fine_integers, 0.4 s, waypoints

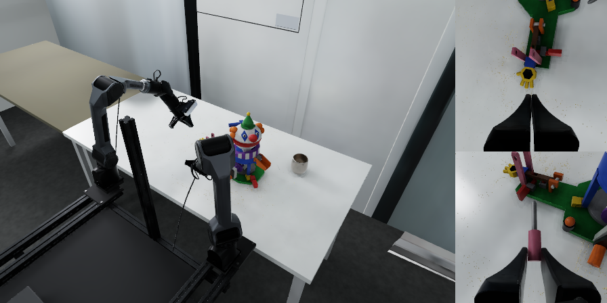R 257 -9 83, 57 43 -70, 43 -88 -18, 15. L 393 196 144, 33 -36 -87, -94 -9 -32, 0. Camera -458 -636 948, 63 45 -63, 59 -81 1
25664,-903,8286,-25750,-4968,-9904,1541,39285,19643,14401,21577,-20949,7894,0

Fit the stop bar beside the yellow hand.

28983,8504,9999,-23707,1876,-9282,0,39095,22054,15661,23347,-17653,9766,0
